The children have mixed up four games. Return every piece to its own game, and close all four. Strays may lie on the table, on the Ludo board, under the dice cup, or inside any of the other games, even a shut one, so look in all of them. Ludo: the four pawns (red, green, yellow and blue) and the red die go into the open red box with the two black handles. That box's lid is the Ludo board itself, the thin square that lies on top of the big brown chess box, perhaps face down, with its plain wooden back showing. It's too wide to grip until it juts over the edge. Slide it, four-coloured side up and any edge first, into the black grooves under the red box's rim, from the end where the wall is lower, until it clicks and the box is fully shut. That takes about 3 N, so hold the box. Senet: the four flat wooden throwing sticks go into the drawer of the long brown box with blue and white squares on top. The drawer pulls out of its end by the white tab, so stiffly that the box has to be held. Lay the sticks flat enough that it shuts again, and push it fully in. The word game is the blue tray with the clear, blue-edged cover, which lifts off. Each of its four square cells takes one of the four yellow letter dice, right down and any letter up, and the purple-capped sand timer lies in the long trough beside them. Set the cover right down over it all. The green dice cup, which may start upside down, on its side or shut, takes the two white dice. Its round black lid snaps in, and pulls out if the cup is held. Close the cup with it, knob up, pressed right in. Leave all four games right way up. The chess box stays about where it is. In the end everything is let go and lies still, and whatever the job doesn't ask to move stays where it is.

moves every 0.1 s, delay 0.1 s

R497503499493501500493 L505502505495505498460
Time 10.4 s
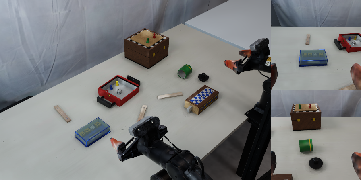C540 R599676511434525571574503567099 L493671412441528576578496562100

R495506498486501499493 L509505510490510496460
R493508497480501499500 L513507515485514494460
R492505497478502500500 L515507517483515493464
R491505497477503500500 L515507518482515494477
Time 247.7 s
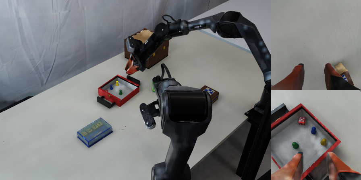C540 R495697523437577492490502599027 L528693445516589542470463588026

R527487538499510498500
R527487538499510498500
R527488537499510498500
R528488538499510498500
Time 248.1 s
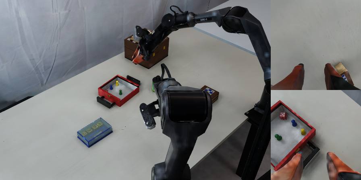C540 R502691535436577499501502600027 L528693445516589542470463588026

R528489538499510499500
R527489538499510499500
R527489538500510499500
R527488538500510499500
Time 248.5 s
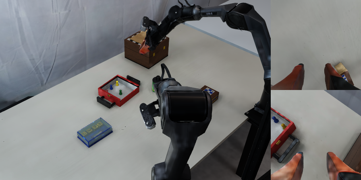C540 R510687546437578505511503599027 L528693445516589542470463588026

R526485538500510500500
R526484539501510500500
R526484540501510500500
R525485540501510500500
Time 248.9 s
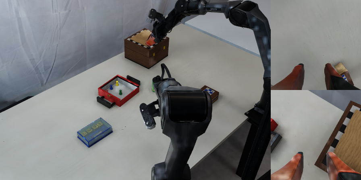C540 R518684558438578512522503597027 L528693445516589542470463588026

R525487538501510501500
R523490534501509501500
R520493529501508500500
R516494525501506500500
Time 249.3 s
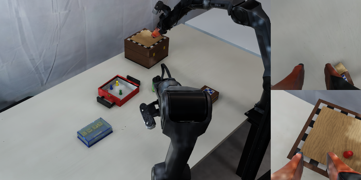C540 R525680569439577519532502595027 L528693445516589542470463588026

R513496519500505499500
R512499516500504499500
R511501514499504499500
R510502513500503499500
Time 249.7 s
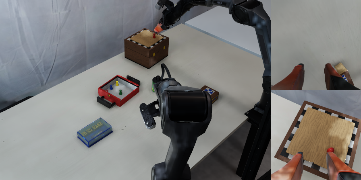C540 R528677574440577523536501593027 L528693445516589542470463588026

R509502513500503499500
R508502512
R508502512500503500500
R508502511499503500500
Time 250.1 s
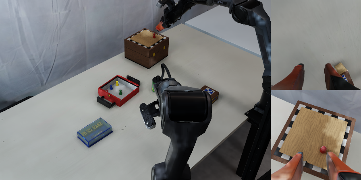C540 R530677577440577524538501592027 L528693445516589542470463588026

R507503509
R505503507
R504503505
R503503504
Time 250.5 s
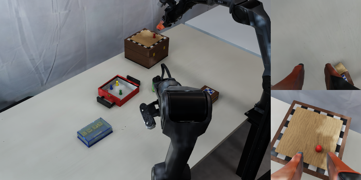C540 R531677579441577525540501592027 L528693445516589542470463588026

R504503504
R503503504
R503502503
R502501502
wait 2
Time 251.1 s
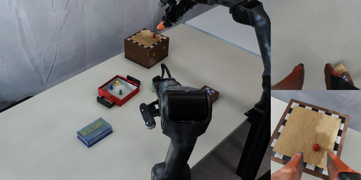C540 R532677579441577525541502591027 L528693445516589542470463588026

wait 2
R494508502
R488516504
R489514503
R488514504
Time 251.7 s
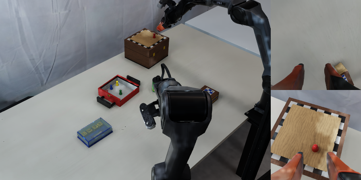C540 R531680581442578524541502591027 L528693445516589542470463588026

R487511503
R486510504
R487509503
R489507502
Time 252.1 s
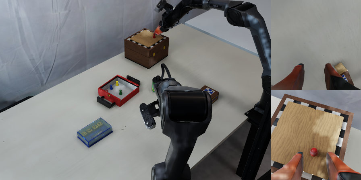C540 R529685582442578524541502591027 L528693445516589542470463588026

R490506501
R491505501
R490505501
R490505501
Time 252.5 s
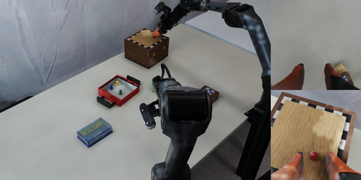C540 R527688583442578524541502591027 L528693445516589542470463588026

R491503501
R493500500
R494498499
R495497499
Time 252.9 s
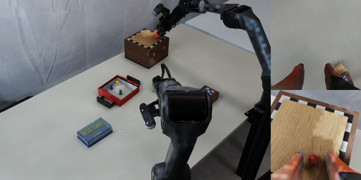C540 R526690583442578524541502591027 L528693445516589542470463588026

R495497499
R495497498
R495497498
R497498499
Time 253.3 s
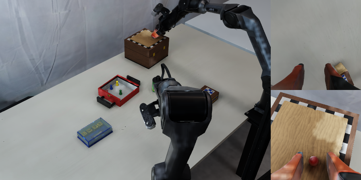C540 R526690583442577525541502591027 L528693445516589542470463588026

hold
hold
hold
R500499500501500500478
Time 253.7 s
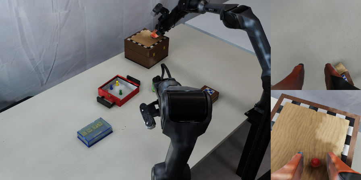C540 R525690583442577525541501591027 L528693445516589542470463588026

R500499500501500500478
R500500500500500500490
hold
hold
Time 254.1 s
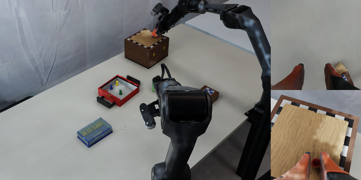C540 R525689584441577526541501591008 L528693445516589542470463588026

hold
R502488499
R502476499
R497469492500498500500
R492466486500496499500
R486481476500494498500
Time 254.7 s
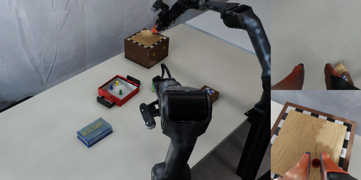C540 R524683582441577524540502591008 L528693445516589542470463588026

R481497467499492497500
R478507463499491497500
R486509474499493498500
R486511475499493498500
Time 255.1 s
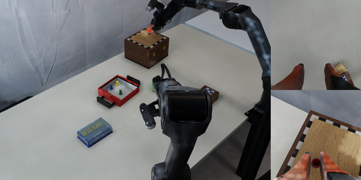C540 R517680573440578519533502594008 L528693445516589542470463588026

R484510473500493499500
R480510468500492499500
R483507475500493499500
R482508474500493500500
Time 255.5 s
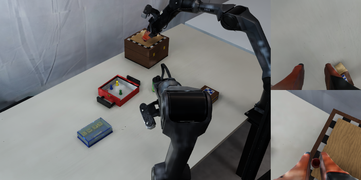C540 R512684564440579513525503597008 L528693445516589542470463588026

R481511471500492500500
R479515468499492499500
R484512476499494499500
R483514475499493499500
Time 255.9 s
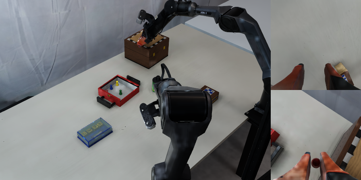C540 R506686554439579508517503598008 L528693445516589542470463588026

R481516472500492499500
R478518469500492500500
R483514477500494500500
R482515475500493500500
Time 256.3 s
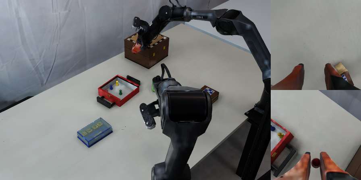C540 R500689545439579502509504600008 L528693445516589542470463588026

R481517472500493500500
R478518470501492500500
R482513478501494500500
R481512476501493501500
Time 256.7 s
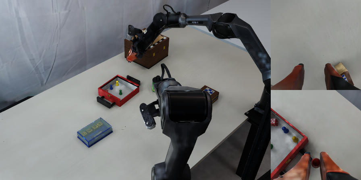C540 R494694536440580497501504600008 L528693445516589542470463588026

R480513473501493502500
R477515470501492502500
R482512478501494501500
R482513476501494501500
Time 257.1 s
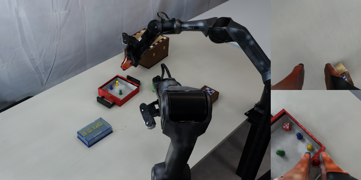C540 R488698528439579493493504600008 L528693445516589542470463588026

R480515474501493502500
R478517472501493502500
R483514479501494502500
R485515481501495502500
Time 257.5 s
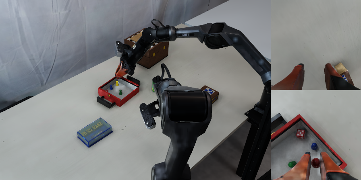C540 R482703519439579489486503599008 L528693445516589542470463588026

R486515485501496502500
R487516488501497502500
R489515489501497502500
R493510493
